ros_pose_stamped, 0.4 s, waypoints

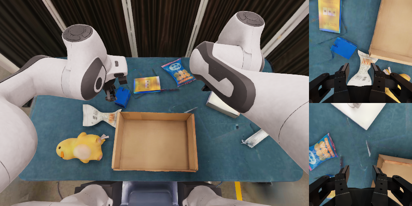R 488 -233 240, -2 8 -100, -99 -17 1, 45. L 437 147 243, -1 -2 -100, -98 -20 2, 42. Camera 150 -27 874, 36 0 -93, 1 -100 0
right_pose: {position: {x: 0.4876, y: -0.2331, z: 0.2397}, orientation: {x: -0.763, y: 0.645, z: 0.035, w: 0.024}}
right_gripper: {position: 0.0445}
left_pose: {position: {x: 0.4367, y: 0.1475, z: 0.2432}, orientation: {x: 0.774, y: -0.633, z: 0.002, w: 0.012}}
left_gripper: {position: 0.0424}

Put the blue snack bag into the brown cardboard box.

right_pose: {position: {x: 0.6015, y: -0.2281, z: 0.1831}, orientation: {x: -0.800, y: 0.596, z: 0.062, w: 0.035}}
right_gripper: {position: 0.0450}
left_pose: {position: {x: 0.5243, y: 0.0663, z: 0.1904}, orientation: {x: 0.825, y: -0.564, z: 0.018, w: 0.014}}
left_gripper: {position: 0.0298}
